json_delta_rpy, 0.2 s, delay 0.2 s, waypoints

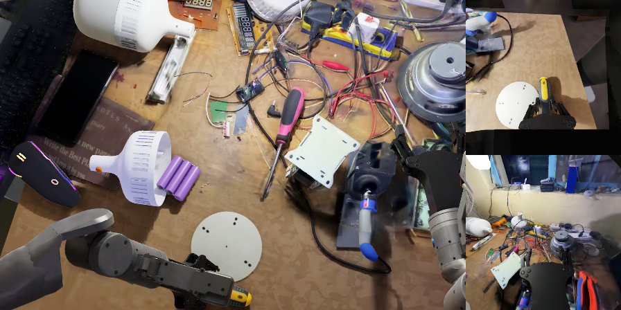R 462 -227 191, 95 16 -27, 16 -99 0, 72. L 209 70 23, -11 -60 -79, -98 18 0, 30. Camera 166 33 1009, 27 3 -96, 10 -99 0

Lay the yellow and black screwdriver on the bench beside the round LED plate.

{"right": {"position": {"x": -8.4, "y": 24.4, "z": -3.6}}, "left": {"position": {"x": 0.1, "y": -1.3, "z": 0.9}, "rotation": {"roll": -0.2, "pitch": -0.1, "yaw": -0.3}, "grip": 0.69}}
